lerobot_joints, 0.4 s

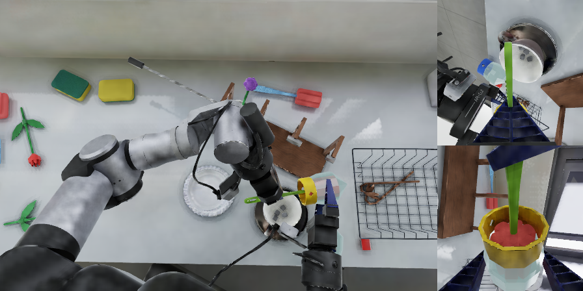R joints 14 -26 15 -117 163 -5 -2, 424 -178 172, 91 37 -17, 14 11 98, 76. L joints -56 23 -36 -87 75 83 -98, 354 -89 166, -16 -56 -82, 70 52 -49, 0. Camera 196 3 1002, 24 12 -96, 45 -89 0
{"right_j1.pos": 13.7, "right_j2.pos": -26.2, "right_j3.pos": 14.8, "right_j4.pos": -117.2, "right_j5.pos": 162.6, "right_j6.pos": -5.3, "right_j7.pos": -1.8, "right_grip.pos": 74, "left_j1.pos": -56.5, "left_j2.pos": 23.4, "left_j3.pos": -35.6, "left_j4.pos": -87.0, "left_j5.pos": 74.9, "left_j6.pos": 82.6, "left_j7.pos": -97.7, "left_grip.pos": 0}

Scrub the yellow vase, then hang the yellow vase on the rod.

{"right_j1.pos": 13.7, "right_j2.pos": -26.2, "right_j3.pos": 14.8, "right_j4.pos": -117.2, "right_j5.pos": 162.6, "right_j6.pos": -5.3, "right_j7.pos": -1.8, "right_grip.pos": 34, "left_j1.pos": -51.4, "left_j2.pos": 27.8, "left_j3.pos": -34.3, "left_j4.pos": -95.5, "left_j5.pos": 75.6, "left_j6.pos": 83.8, "left_j7.pos": -99.5, "left_grip.pos": 0}
